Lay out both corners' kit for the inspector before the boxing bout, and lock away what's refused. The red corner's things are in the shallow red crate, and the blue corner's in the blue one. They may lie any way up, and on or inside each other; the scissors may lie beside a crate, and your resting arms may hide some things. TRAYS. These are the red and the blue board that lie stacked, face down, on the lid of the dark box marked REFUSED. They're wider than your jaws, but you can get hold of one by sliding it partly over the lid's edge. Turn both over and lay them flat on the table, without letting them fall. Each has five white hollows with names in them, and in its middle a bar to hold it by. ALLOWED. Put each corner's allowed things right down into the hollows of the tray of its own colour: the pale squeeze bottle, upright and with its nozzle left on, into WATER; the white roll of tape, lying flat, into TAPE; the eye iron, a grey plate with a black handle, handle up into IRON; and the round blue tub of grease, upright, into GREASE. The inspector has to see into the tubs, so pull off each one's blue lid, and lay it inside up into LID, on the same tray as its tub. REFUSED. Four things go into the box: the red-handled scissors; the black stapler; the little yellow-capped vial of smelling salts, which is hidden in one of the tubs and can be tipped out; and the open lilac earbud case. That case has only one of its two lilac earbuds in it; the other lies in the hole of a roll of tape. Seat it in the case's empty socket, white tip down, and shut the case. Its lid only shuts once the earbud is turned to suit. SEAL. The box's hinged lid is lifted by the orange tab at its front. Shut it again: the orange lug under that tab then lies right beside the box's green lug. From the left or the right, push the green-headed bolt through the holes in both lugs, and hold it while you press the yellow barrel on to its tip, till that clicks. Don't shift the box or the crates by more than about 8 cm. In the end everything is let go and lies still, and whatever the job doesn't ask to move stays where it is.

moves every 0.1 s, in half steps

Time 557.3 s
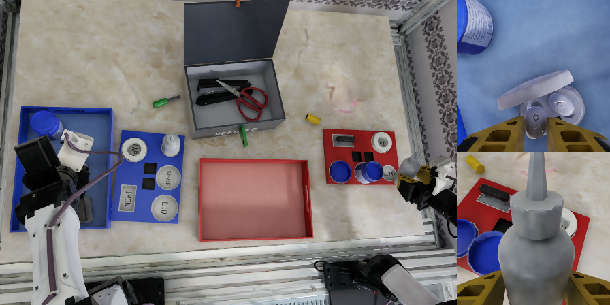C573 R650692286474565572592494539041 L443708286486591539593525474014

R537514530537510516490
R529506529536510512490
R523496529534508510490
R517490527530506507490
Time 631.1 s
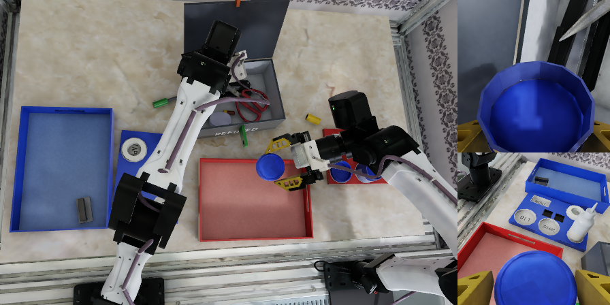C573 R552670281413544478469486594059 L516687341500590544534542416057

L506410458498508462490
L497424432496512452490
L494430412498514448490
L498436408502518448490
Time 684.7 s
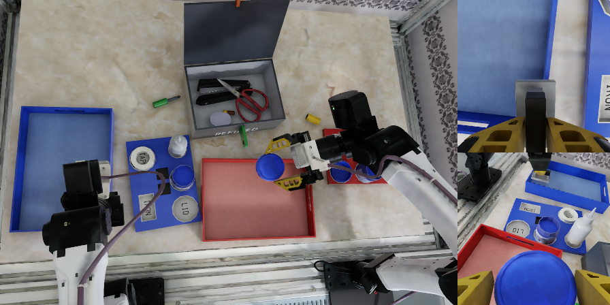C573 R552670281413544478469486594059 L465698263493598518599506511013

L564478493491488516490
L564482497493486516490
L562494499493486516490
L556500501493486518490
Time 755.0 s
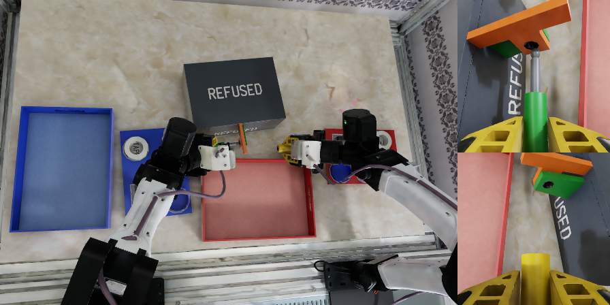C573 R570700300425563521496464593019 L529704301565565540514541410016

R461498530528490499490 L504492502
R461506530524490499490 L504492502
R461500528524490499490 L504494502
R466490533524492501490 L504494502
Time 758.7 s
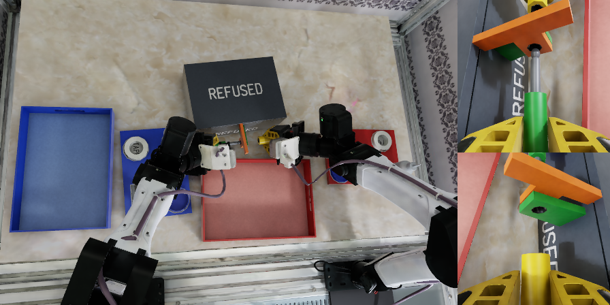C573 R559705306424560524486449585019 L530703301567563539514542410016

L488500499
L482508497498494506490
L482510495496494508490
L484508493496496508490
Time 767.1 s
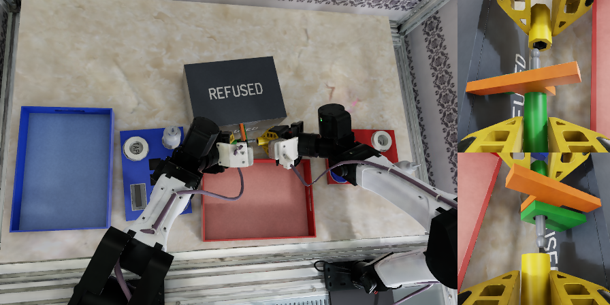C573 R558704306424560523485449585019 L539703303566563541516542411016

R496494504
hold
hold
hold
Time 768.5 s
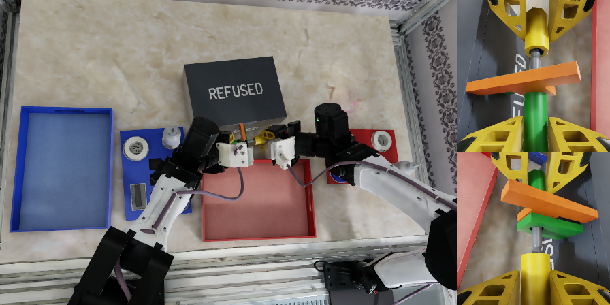C573 R556703306424561523484448584019 L539703303566563541516542411016

R488502499
R490502500
R490502500
R490502500
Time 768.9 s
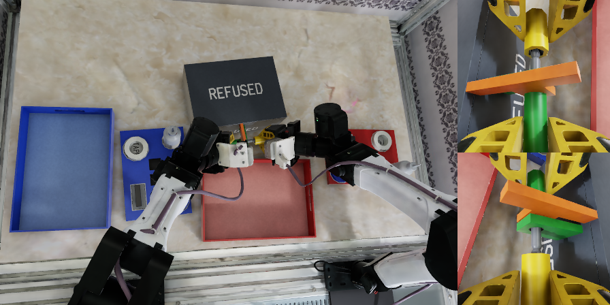C573 R556703306424561523484448584019 L539703303566563541516542411016

R490502500
R490502500
R492502500
hold
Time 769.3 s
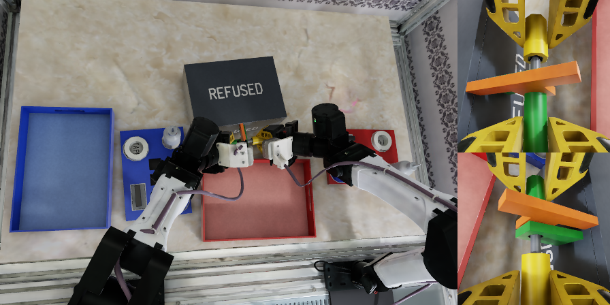C573 R555703305424560523484448584019 L539703303566563541516542411016

hold
hold
R504502500
R504502500
R504502500
R504500500
R504502500
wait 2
R498500498
R494502496
R492502496
R492500498
R488502497 L502500500
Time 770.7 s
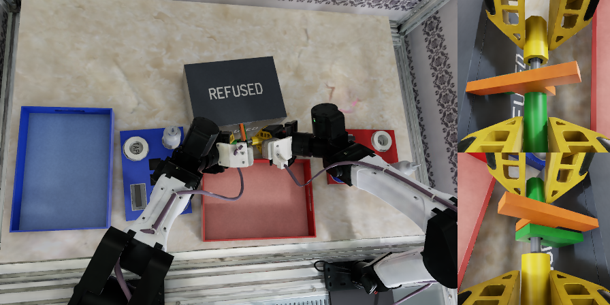C573 R554703305423560523485448584019 L539703303566563541516542411016

R486500497
R484500497 L504500500
R482500497 L504500500
R486500497 L504500500
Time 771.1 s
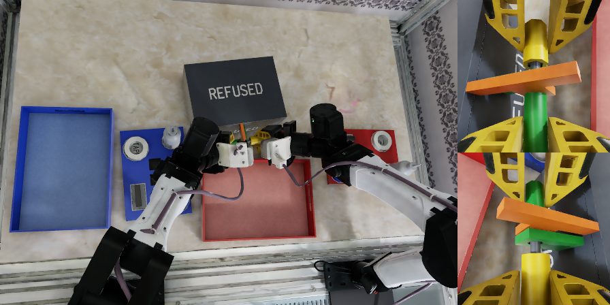C573 R553703305423560523485449585019 L539703303566563541516542411016

R486500497 L504500500
R488500497 L504500500
R488500497 L504500500
R488500497 L504500500
R488500497 L504500500
R490500498 L504500500
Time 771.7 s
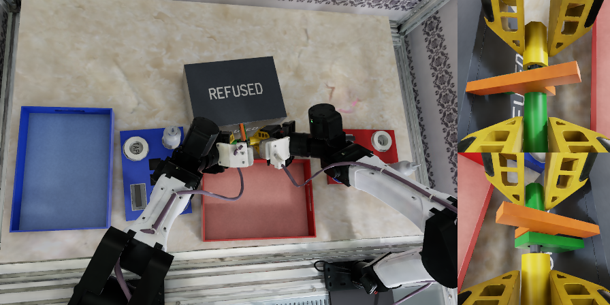C573 R552703305423560523485449585019 L539703303566563541516542411016

R492500500 L504500500
L504500500
L504500500
L504500500
L504500500
hold
R506500502 L500500502
R510500504 L496500504500498500490
R512500505 L494500504
R514500505 L492500502
R512500505 L492500502
R512500505 L492500502
R510500502 L492500502
R510500502 L492500502
R510500502 L492500502
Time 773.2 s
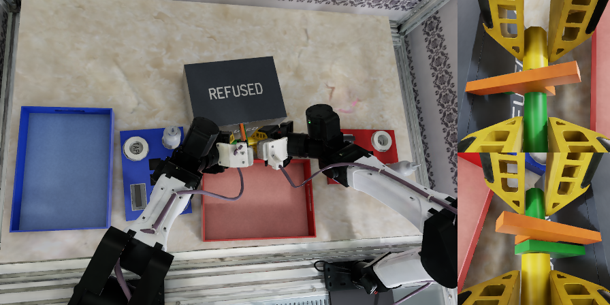C573 R552703305423560523485448584019 L539703303566563541516542410016

R508500502 L492500502
R508500502 L494500502
R508502502 L494500502
R506502502 L496500502
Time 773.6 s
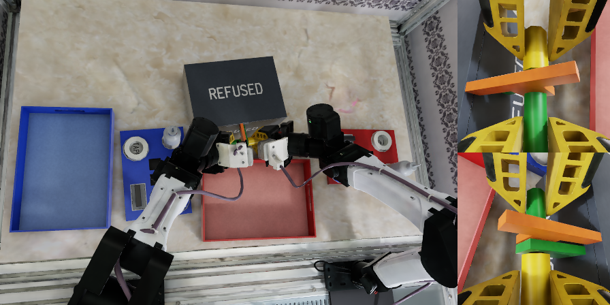C573 R552703305423560522484448584019 L539703303567562541516542410016

R506502502 L496500500
R506502502
R506502502
R506502502
R506502502
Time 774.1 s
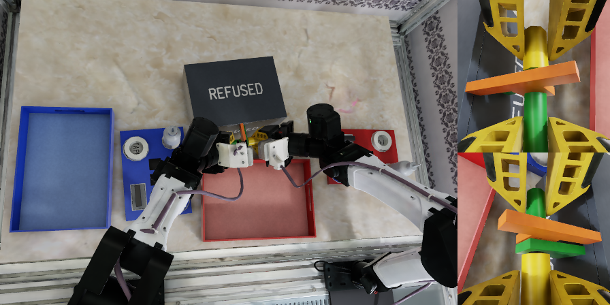C573 R552703305423560522484448584019 L539703303567562541516542410016

R506502502
R504502502
R504502502
R504502502
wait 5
R504502500 L496502500
R506502502 L494500500
R508502502 L492502500
R510502502 L490502498
R508502502 L490500498
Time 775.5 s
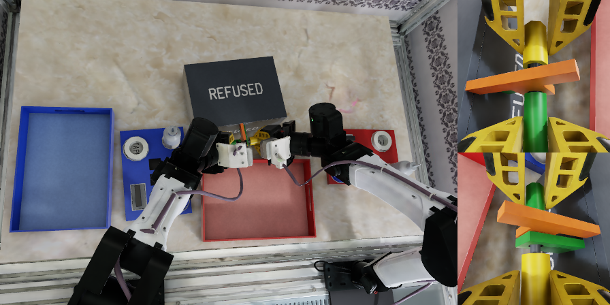C573 R553703305423560521484450585019 L539703303567562541516542411016

L490500498
L494500500
R496500500 L496500500
R496500500 L496500500
L496500500
R496500498 L496500500
R496500498 L496500500
hold
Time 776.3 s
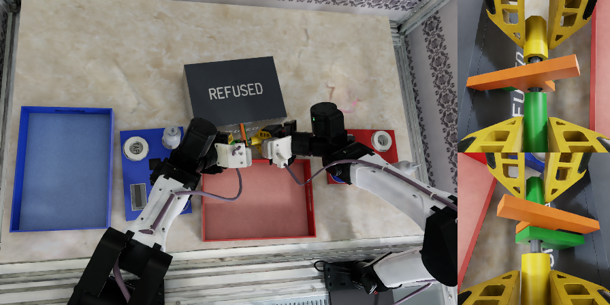C573 R554703305423560521484450585019 L538703303567562541516542411016

hold
hold
hold
hold
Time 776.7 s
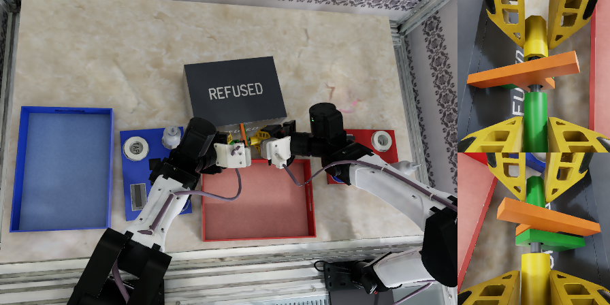C573 R553703305423560522484449585019 L538703303566563541516542411016

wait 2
R494500496 L506500498
R490500494 L512500499500502502490
R488500495 L514500499
R488500495 L516500499
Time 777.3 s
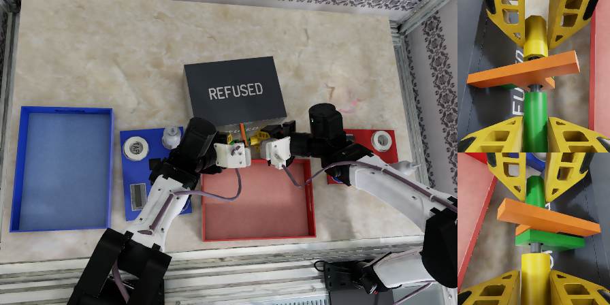C573 R553703305424560523484448584019 L538703303566563541516542410016

R484500495 L516500503
R484500495 L518500503
R486500495 L518500503
R488500495496500504490 L518500503
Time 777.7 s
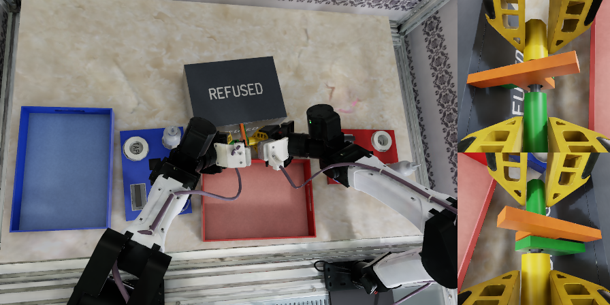C573 R552703305424561523484447583019 L538703303566563541516541410016

R490500496496498504490 L518500503
R490500498496498504490 L518500503
R490500496496498504490 L518500503
R490500496496498504490 L516500503
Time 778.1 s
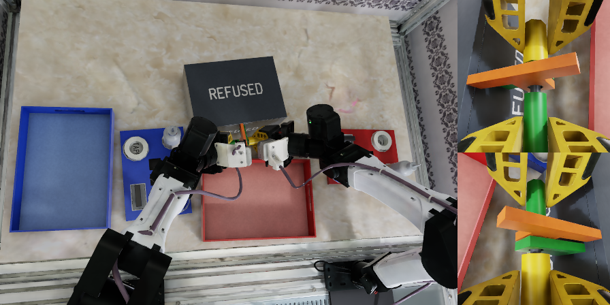C573 R552703305424561523484447583019 L538703303566564540516541410016

R492500498496500504490 L516500503
R492500498 L518500503
R492500498 L516500503
R492500498 L516500503
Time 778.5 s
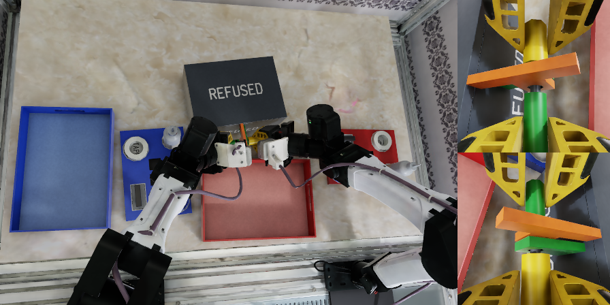C573 R552703305424561523485449584019 L538703303566564540516541410016

R492500498 L518500503
R492500498 L518500503
R492500498 L516500503
R494500498 L516500503
R494500498 L518500503
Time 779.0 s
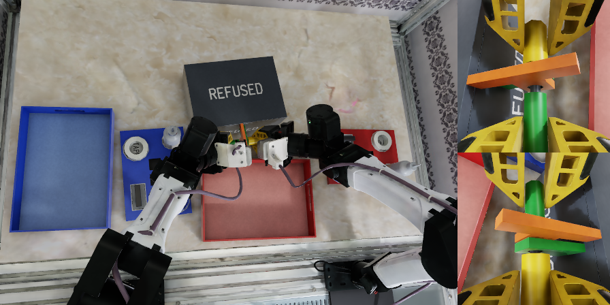C573 R552703305424561523485449585019 L538703303566564540516541410016

R494500500 L518500503
R496500500 L518500503
L518500503
L516500503
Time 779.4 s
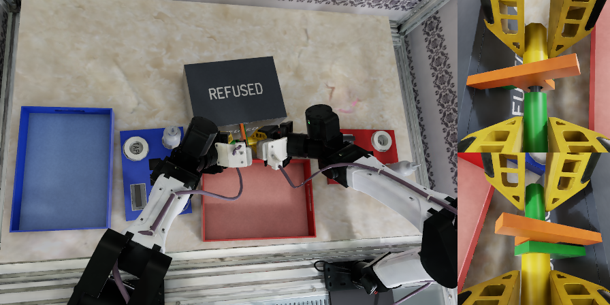C573 R551703305423560523485448584019 L538703303565564541516541410016

L516500503
L514500503
L512500503
L510500502
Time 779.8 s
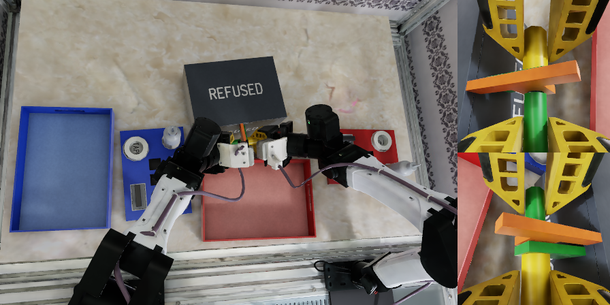C573 R551703305423560523485448584019 L539703303564564541515542411016

L508502502
L508500502
R504500502 L504500504
R508500504 L498502504
R510500504 L496502504
R512500505 L494502504
R512500505 L494502502
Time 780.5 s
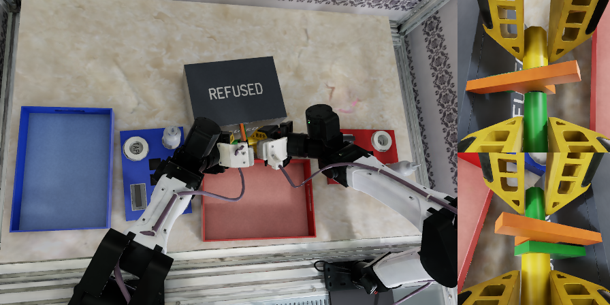C573 R551703305423560523485449584019 L539703303565564541515542411016

R512500505 L496502502
R512500505 L494502504
R512500505 L494502504
R510500502 L494502502
R508500500 L496500502
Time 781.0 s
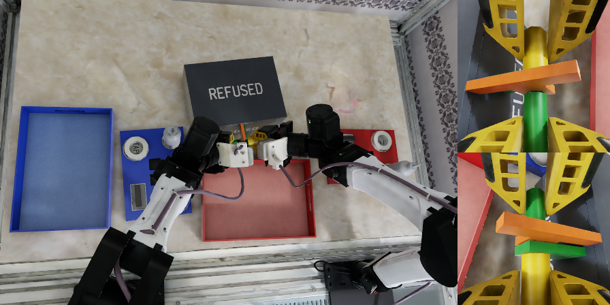C573 R551703305423559522484448584019 L539703303566564540515541410016

R508500502 L496500502
R508500502 L496500502
R506500502
R506500502
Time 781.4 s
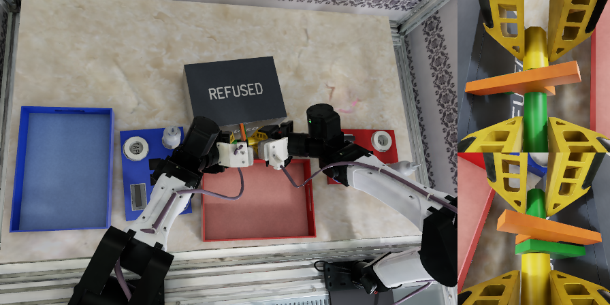C573 R552703305422559522484448584019 L539703303566563540515541410016

R506500502
R506500502
R504500502
hold
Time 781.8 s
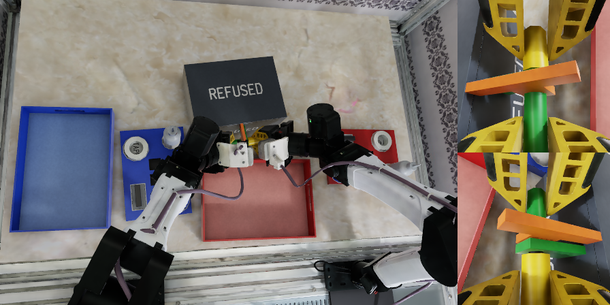C573 R552703305422559521484448584019 L539703303566563540515542410016

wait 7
R508500502
R512500503
R516502503
R520502505
R520502505
R518502503
R518502505
R518502505
R518502505
R518502505
R518502505
R518502505
R518502505
R518502505
R518502503
R518502505
R518502505
R508502500
R498502498
hold
hold
hold
hold
R500500498500502500514 L498502498500498500514
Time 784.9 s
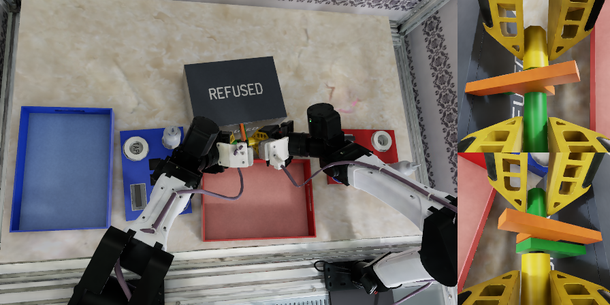C573 R552703305422559521483448584019 L539703303566563540514542410016

R500500498500502500509 L498500500500498500509
R500500498500500500508 L498500500498498500507
R496498492 L510488504
R494496490 L512486505
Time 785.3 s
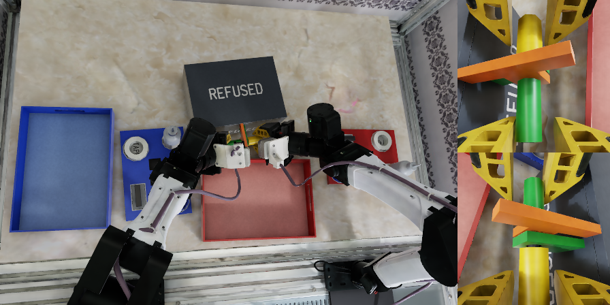C573 R553704306424561524484448584028 L537705302565564540515540410025

R494496492 L512486505
R494496492 L508486506
R494496492 L508486506
R494498492 L508486506
R507482486 L502472498
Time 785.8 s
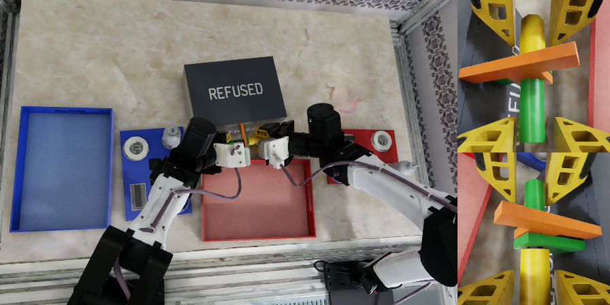C573 R553704305424560523484449584028 L537704303565565540516540410025

R521468483498500502500 L495456488
R525454479496506500500 L491446478500496500500
R525444481496510500500 L489446475494492500500
R535442482488524495500 L469446473484478503500
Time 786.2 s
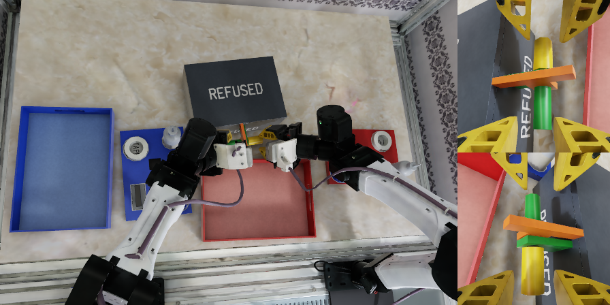C573 R555696302423559523487449585028 L536694301565563543519541411025

R549448482478536491500 L449446472474466507500
R563456483474542489500 L431446471470462507500
R571462485473544487500 L421454472470462507500
R569474489475540487500 L423474472470466509500
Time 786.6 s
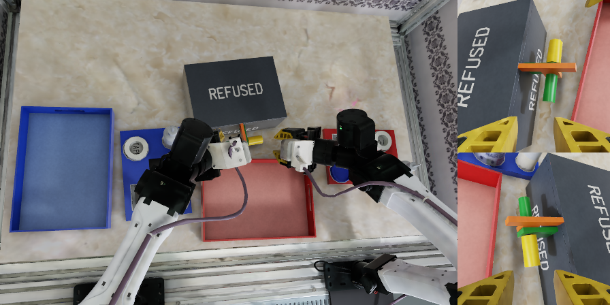C573 R562687299428563529500458591028 L528682297557567547533534412025

R571478489475540485500 L417488470467466511500
R572474491477540485500 L415488468468466509500
R570468495483538487500 L419486470470468509500
R572460501485538487500 L421488474472470507500
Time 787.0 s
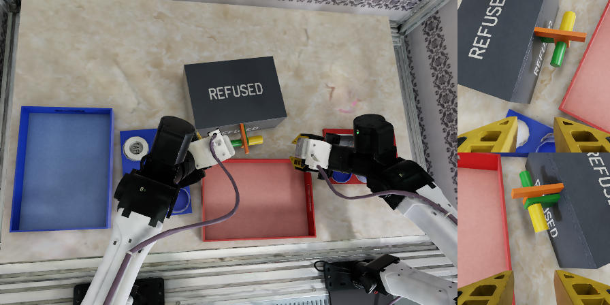C573 R572684295437571532514470594028 L516677294547575547547524415025

R570458503486536489500 L431494475474472507500
R566462505486534489500 L437502475476474505500
R550472504490526492500 L457506480482482505500
R544476506492522492500 L471506485486488503500
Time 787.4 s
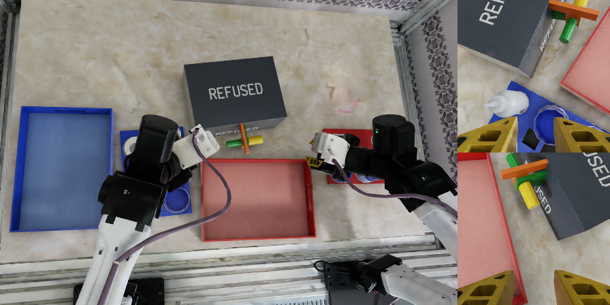C573 R580681294444575534526477594028 L508676292540580545556517419025

R540478508494522492500 L480504491490492502500
R540476512496522492500 L482504495492492502500
R535472514498520492500 L484502497494494502500
R531472515500516492500 L486500499496494502500
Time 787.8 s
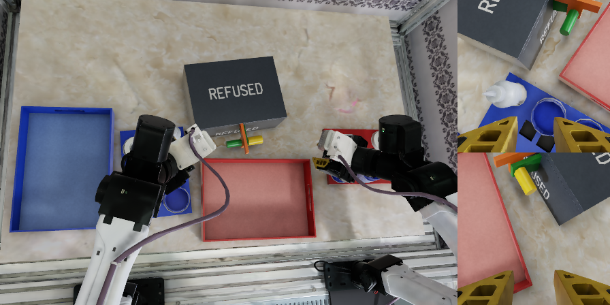C573 R584680293448578534533481593028 L506676290538582543559515420025

R529474515500514492500 L486500501496494502500
R529476515500516492500 L490502502
R529478515500516492500 L492502502
R525480515502514494500 L492502502
